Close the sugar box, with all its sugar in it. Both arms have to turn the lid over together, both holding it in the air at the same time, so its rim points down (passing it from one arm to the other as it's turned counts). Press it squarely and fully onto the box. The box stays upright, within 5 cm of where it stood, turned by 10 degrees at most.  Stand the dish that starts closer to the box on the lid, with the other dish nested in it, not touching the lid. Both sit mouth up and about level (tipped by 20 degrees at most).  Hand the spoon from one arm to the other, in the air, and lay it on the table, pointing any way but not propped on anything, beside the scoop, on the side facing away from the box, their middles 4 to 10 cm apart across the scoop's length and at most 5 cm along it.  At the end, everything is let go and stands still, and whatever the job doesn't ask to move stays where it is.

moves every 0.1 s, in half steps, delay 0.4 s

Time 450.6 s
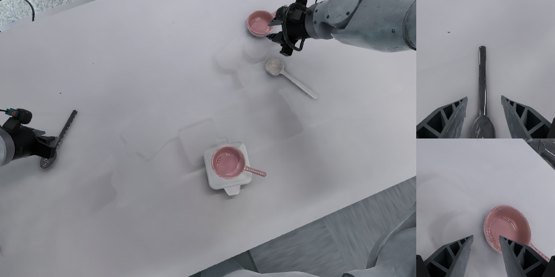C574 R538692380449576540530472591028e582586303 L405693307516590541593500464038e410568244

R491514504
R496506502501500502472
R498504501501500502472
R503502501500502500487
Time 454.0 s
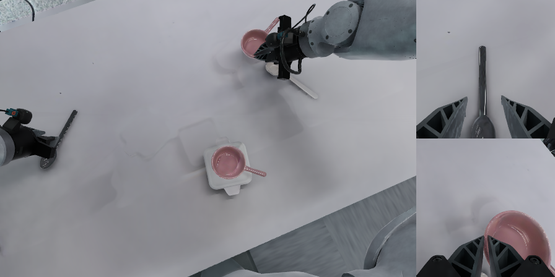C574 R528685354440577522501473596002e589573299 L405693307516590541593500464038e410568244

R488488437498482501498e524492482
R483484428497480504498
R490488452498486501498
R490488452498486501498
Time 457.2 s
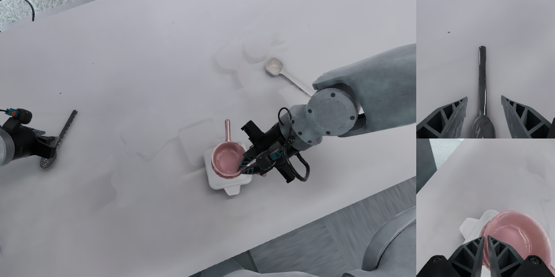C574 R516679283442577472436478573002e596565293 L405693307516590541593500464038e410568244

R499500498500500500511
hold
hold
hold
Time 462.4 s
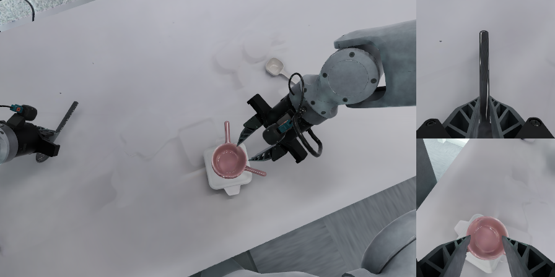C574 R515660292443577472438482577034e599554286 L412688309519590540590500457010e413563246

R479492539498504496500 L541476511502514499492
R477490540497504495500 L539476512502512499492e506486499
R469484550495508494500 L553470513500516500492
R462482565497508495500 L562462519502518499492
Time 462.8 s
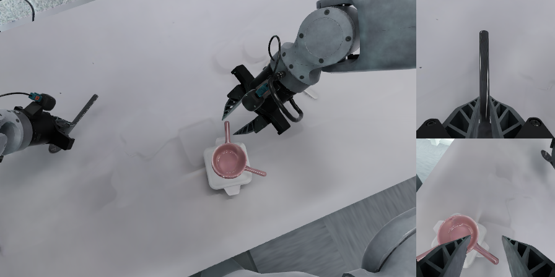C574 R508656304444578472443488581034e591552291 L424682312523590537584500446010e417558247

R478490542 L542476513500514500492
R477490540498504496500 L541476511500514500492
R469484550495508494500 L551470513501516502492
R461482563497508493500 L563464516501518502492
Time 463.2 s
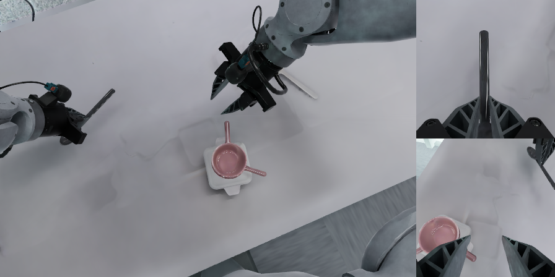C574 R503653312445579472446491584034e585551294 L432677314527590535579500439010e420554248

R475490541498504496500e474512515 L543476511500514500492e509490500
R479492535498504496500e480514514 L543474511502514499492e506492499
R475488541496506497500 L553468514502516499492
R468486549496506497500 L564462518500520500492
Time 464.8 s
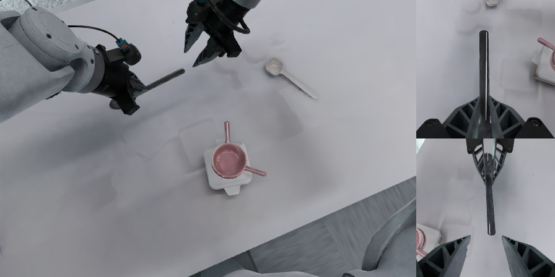C574 R491646332448581472454500589034e569554302 L468656321538590521550499413010e434544252

L512494506
L510494506503504501492
L511494504
L508496503
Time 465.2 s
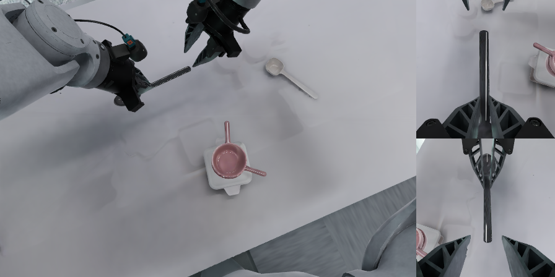C574 R491646332448581472454500589034e569554302 L470655322539590521548499412010e435544252

L505500502
hold
hold
hold
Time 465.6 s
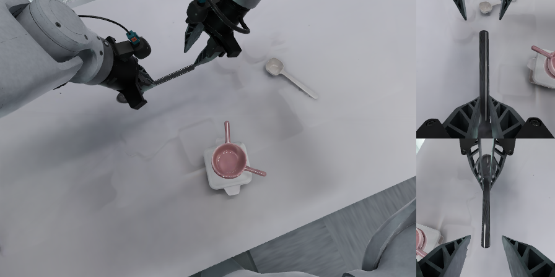C574 R491646332448581472454500589034e569554302 L472654323539590521547500412010e436544253

R491514495
R485524492
R485526487
R487522486
R490516489
R494514492
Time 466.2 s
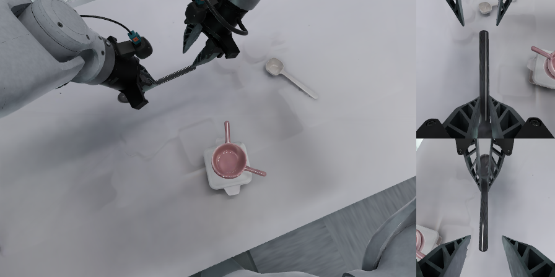C574 R489649332448581473454500589034e568555302 L472654323539590521546500411010e436544253

R493512495
R493510495
R493508495502498499500
R494508496
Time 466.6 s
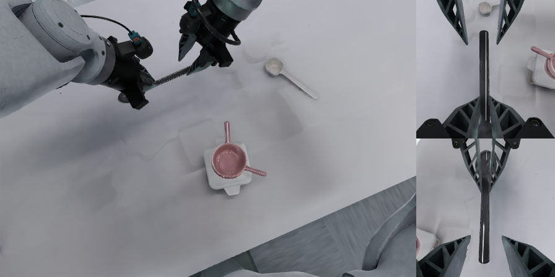C574 R487652330448581473454500589034e566557303 L472654323539590521546500411010e436544253

R495508494
R495508494
R497504495498500501466
R498502496498500501466
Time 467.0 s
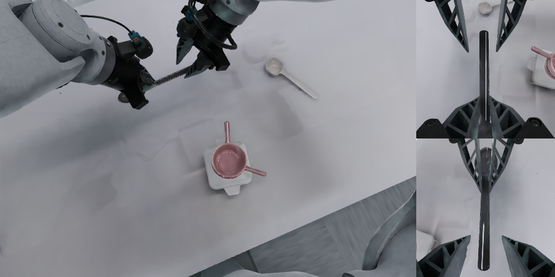C574 R486654330448581473453500588034e565557304 L472654323539590521546500411010e436544253

R499500498500500500481
R500500500500500500491
R500500500500500500491
R500500500500500500491
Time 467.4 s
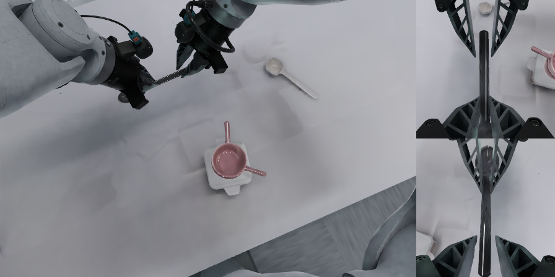C574 R485655329448581473453500588010e564558304 L472654323539590521547500412010e436544253

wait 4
L500498500500500500534
L500498500500500500534
L500500500500500500524
L499500498498500501505
hold
hold
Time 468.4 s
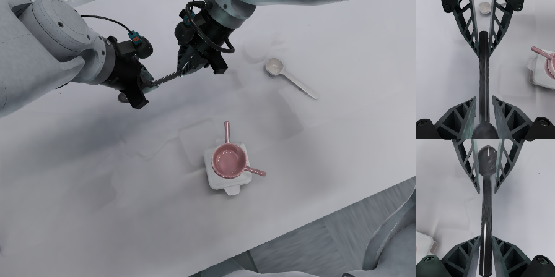C574 R485655329448581473453500588010e564558304 L472654323539590521547500411037e436544253

hold
hold
hold
L491482495
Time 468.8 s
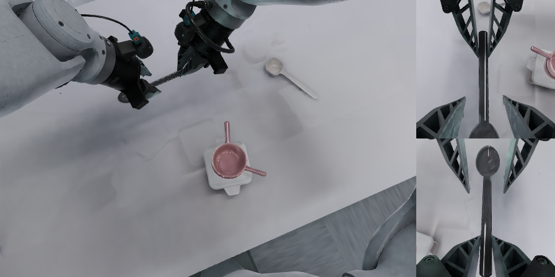C574 R485655329448581473453500588010e564558304 L472654323539590520547500411042e436543252

L483464493
R522502509 L464454486
R543504520500504500491 L452454479
R546504522 L456460481
R552512520500512500491 L461472483
R561520522500520500491 L460482481
R569526520499524498491 L457486479
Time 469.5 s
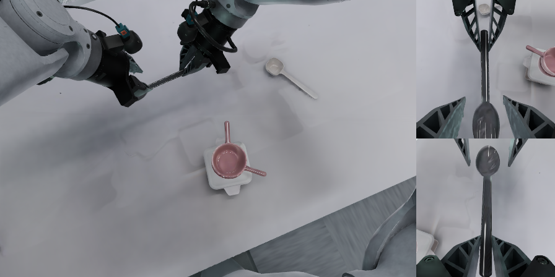C574 R489656331448581473454500589010e567558303 L466646320539590520546500411042e434539248

R541516511500514500491 L473492486e478500482
R540516510498514501491 L491498495e485504492
R553524514500520500491
R568532516499526498491
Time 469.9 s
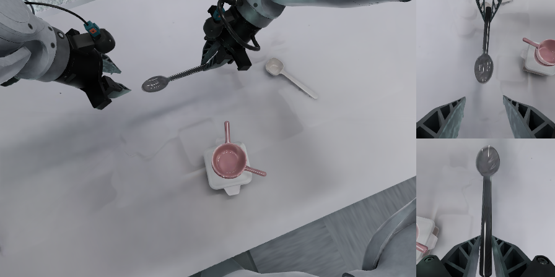C574 R501660335446582480465500594010e574559302 L458641317539590520546500411042e431536243

R539518508498516501491
R540518510498516501491
R553524514500522500491
R567532515499526498491
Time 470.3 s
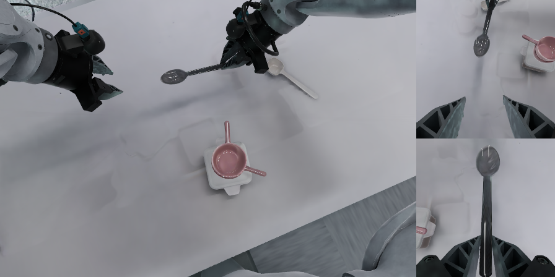C574 R511664338444582487477500597010e581560300 L457640316539590521547500412042e429536241

R539518508500514500491
R540518510500514500491e535518485
R553524514500522500491e542522480
R567532515498526501491
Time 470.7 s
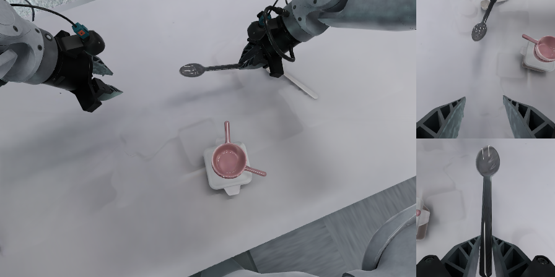C574 R521669341443582495491500600010e588563298 L457640316539590520547500412042e429536241

R541520507498516501491
R540520510500516500491
R553526514500522500491
R569534514497526499491
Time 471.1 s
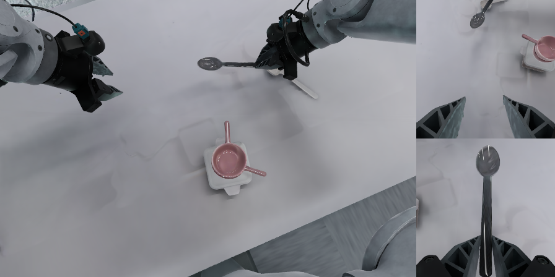C574 R531674343443582502504500600010e594566295 L457640316539590520547500411042e429536241

R544522508497516499491
R542520509499516498491
R554526516500522500491
R569534516499526498491
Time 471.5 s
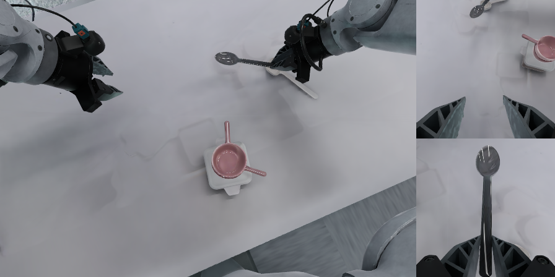C574 R540678346444582510518500598010e599569292 L457640316539590520547500411042e429536241

R545522507499516498491
R543522506500514500491
R555526514500522500491
R569534514497526499491
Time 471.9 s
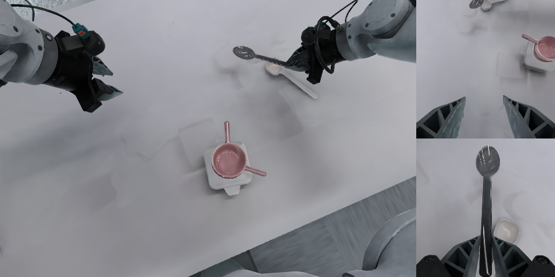C574 R551683349446582518532500595010e602572290 L457640316539590520547500411042e429536241

R543522506497516499491
R541524507499514498491
R551530513500520500491
R559536512499522498491
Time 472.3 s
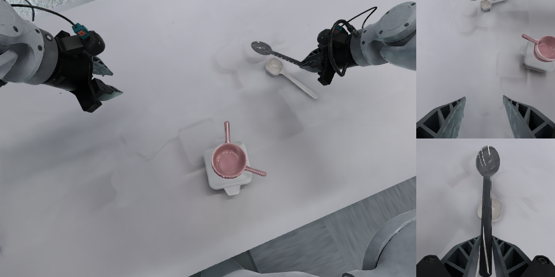C574 R561688352449582525545500589010e605575288 L457640316539590520547500411042e429536241

R535522503499512498491
R521522501500506500491
R520526506500508500491
R523532502499508498491
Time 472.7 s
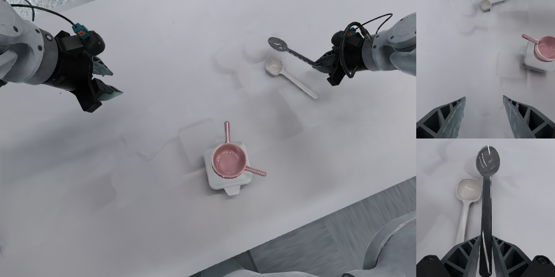C574 R570693355453583531556500583010e605578288 L457640316539590520547500411042e429536241

R516526501
R511516499
R504514498497502499491
R500514500
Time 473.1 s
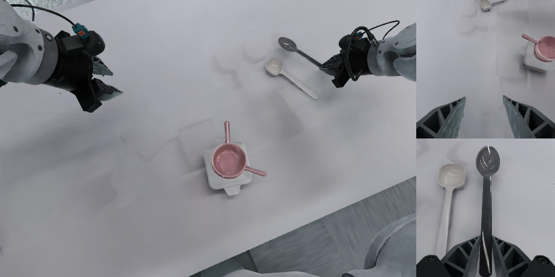C574 R574697356455582534561500579010e605581289 L457640316539590520547500411042e429536241

R499516498
R499514498
R499512498
R500512500
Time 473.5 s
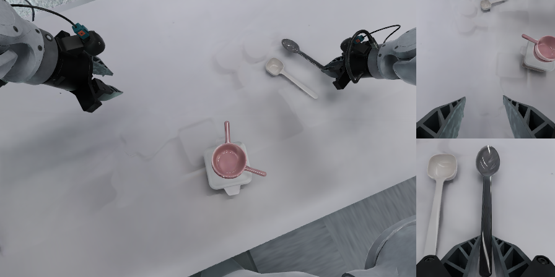C574 R576701356456583535562500578010e603583290 L457640316539590520547500411042e429536241

R499512498
R496508497
R497504499500500500521
R498500501500500500521
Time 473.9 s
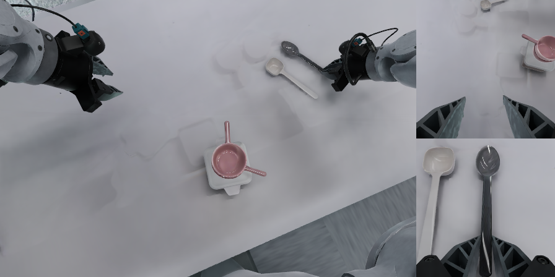C574 R576703356456583535562500578010e602584291 L457640316539590520547500411042e429536241

R498500501500500500514
hold
hold
hold
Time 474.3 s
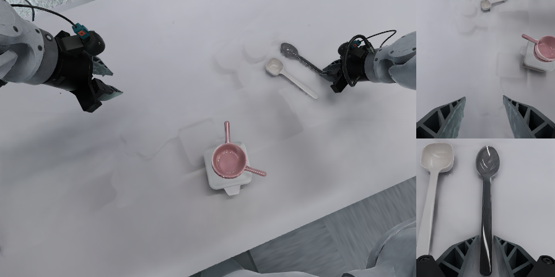C574 R576704356456583535562500578028e601585292 L457640316539590520547500411042e429536241

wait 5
R500472500
R500444500
R501414506504502503531
R499400507504502503531
R494404512504502505517
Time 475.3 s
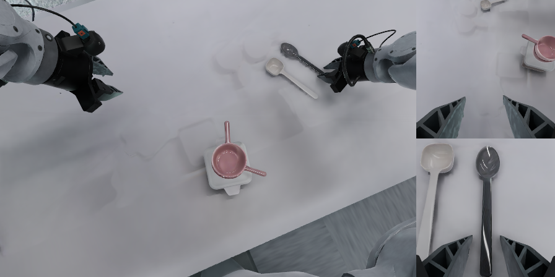C574 R576703355457584533561500579029e603583290 L457640316539590520547500411042e429536241

R491414513505502506500
R492448511503502505500
R490476511503502507500
R496496502e506510490
